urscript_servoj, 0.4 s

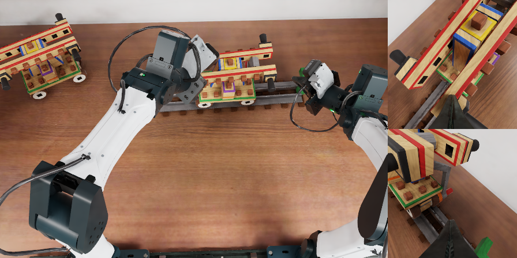R joints -16 98 54 5 -49 -49, 436 -243 163, 70 59 -41, 71 -66 25, 0. L joints -25 104 85 -32 8 22, 432 21 201, 51 -40 -76, -73 -68 -13, 0. Camera 31 29 898, 35 0 -94, -3 -100 -1
servoj([-0.2875, 1.7155, 0.9343, 0.0957, -0.8614, -0.8510]) # right
rq_move(255) # right
servoj([-0.4414, 1.8111, 1.4881, -0.5584, 0.1431, 0.3853]) # left
rq_move(255) # left

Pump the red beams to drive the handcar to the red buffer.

servoj([-0.3821, 1.7600, 1.3817, -0.5113, 0.1995, 0.4529]) # left
